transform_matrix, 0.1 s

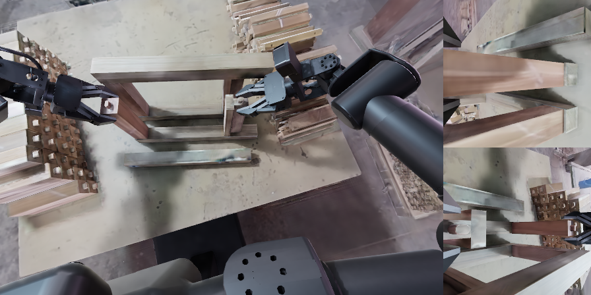R 370 -327 251, 19 80 -56, 97 -23 0, 39. L 450 14 247, -16 -69 -71, 97 -23 0, 60. Camera 149 -201 725, 24 -8 -97, -27 -96 1
right matrix: 0.133 0.973 0.190 0.370 0.547 -0.232 0.805 -0.327 0.827 -0.004 -0.563 0.251; gripper: 0.039
left matrix: 0.164 0.973 -0.163 0.450 0.690 -0.231 -0.685 0.014 -0.705 0.000 -0.710 0.247; gripper: 0.060

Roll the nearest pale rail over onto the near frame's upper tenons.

right matrix: 0.133 0.973 0.190 0.368 0.547 -0.231 0.805 -0.331 0.827 -0.003 -0.563 0.253; gripper: 0.045
left matrix: 0.164 0.973 -0.163 0.451 0.691 -0.231 -0.684 0.018 -0.704 0.000 -0.711 0.248
